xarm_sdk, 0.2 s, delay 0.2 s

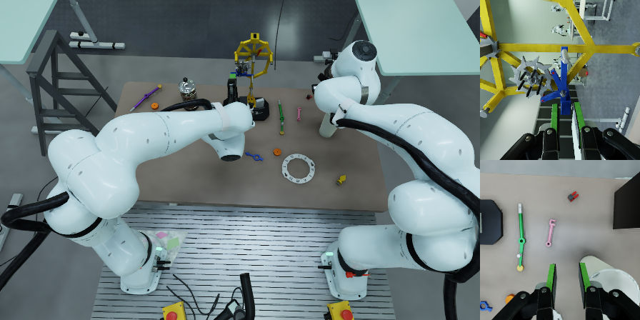R 575 -291 202, 34 4 -94, 9 -100 0, 32. L 600 65 248, 100 2 1, 1 -8 -100, 22. Camera -143 27 1050, 44 0 -90, 3 -100 1
right.set_servo_cartesian([575.4, -290.9, 201.9, -179.8, -20.2, 5.3])
right.set_gripper_position(308)
left.set_servo_cartesian([600.4, 65.4, 247.7, -89.5, -4.7, -88.7])
left.set_gripper_position(206)

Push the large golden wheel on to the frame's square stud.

left.set_servo_cartesian([563.9, 103.8, 232.2, -96.3, -9.1, -83.3])
left.set_gripper_position(213)
